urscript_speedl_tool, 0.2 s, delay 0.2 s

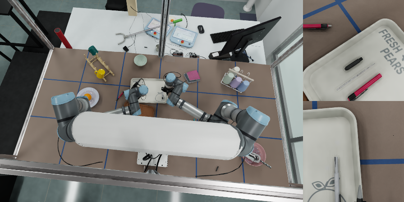R 163 1577 671, 1 100 -1, 99 -1 -10, 10. L -92 1574 651, -12 95 27, 62 -14 77, 20. Camera 1650, 0 94 35, 100 -1 0

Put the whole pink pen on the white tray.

speedl(in_tool([0.002, -0.036, 0.005, 0.00, 0.00, 0.00]), a=5) # right
rq_move(254) # right
speedl(in_tool([0.044, -0.038, 0.004, 0.07, -0.06, -0.25]), a=5) # left
rq_move(197) # left
